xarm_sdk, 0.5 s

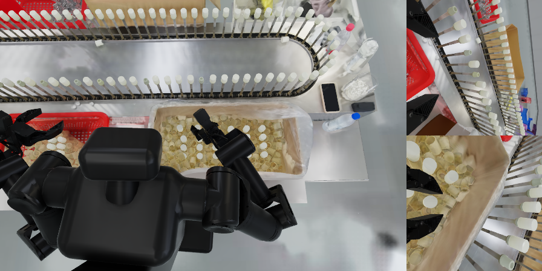R 311 -128 276, 44 41 -80, 69 -73 1, 40. L 259 443 412, 75 -30 -59, -38 -93 0, 103. Camera 30 -177 1322, 22 2 -98, 10 -100 0
right.set_servo_cartesian([310.6, -128.0, 276.5, 179.6, -37.0, 43.7])
right.set_gripper_position(331)
left.set_servo_cartesian([258.9, 442.7, 411.8, -179.8, -53.8, -22.3])
left.set_gripper_position(850)

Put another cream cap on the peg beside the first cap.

right.set_servo_cartesian([306.7, -124.1, 271.3, 179.8, -37.4, 43.4])
right.set_gripper_position(336)
